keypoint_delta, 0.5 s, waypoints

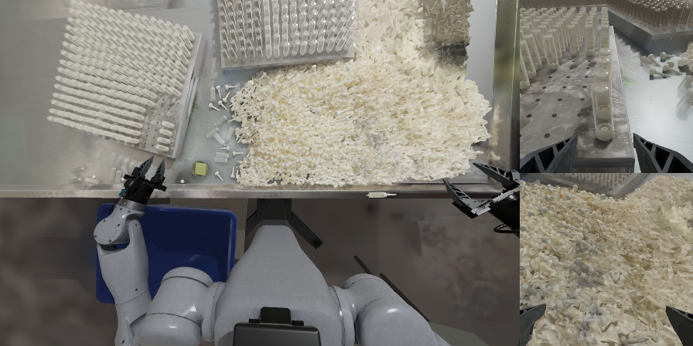R 498 513 -28, -41 59 69, 85 -2 52, 82. L -413 620 9, 24 41 88, 96 0 -26, 40. Camera 713, -7 100 -5, 100 7 0

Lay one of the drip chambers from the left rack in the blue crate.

L509516535496499502505499500
